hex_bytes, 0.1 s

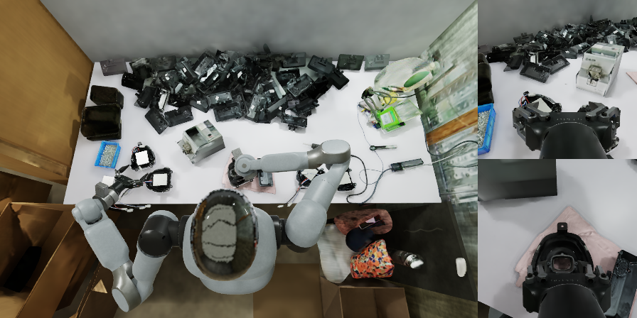R -2 1256 330, -9 98 18, 92 1 40, 61. L -485 1128 308, 33 57 75, 92 1 -40, 102. Camera 1302, 0 95 30, 100 0 0

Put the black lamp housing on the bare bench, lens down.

81580478C800800800CF4800800800800800800000
